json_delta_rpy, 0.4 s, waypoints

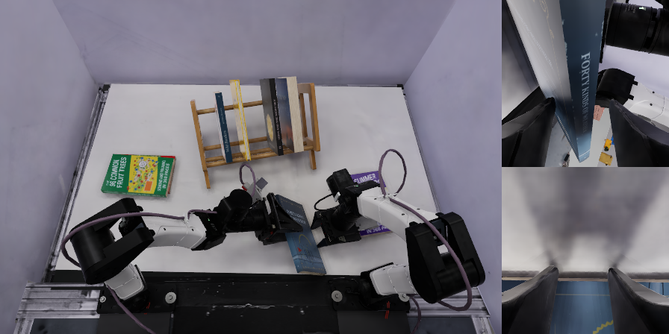R 168 -191 12, -2 12 -99, -97 -23 0, 50. L 147 -101 114, 19 -91 -38, 9 -37 93, 52. Camera -157 14 953, 51 -1 -86, -1 -100 0

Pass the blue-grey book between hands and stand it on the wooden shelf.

{"right": {"position": {"x": -2.2, "y": -2.5, "z": -3.8}, "rotation": {"roll": -1.2, "pitch": 0.1, "yaw": 0.0}}, "left": {"position": {"x": 3.7, "y": -2.3, "z": -22.1}, "rotation": {"roll": 17.7, "pitch": 3.2, "yaw": 2.2}, "grip": 0.35}}
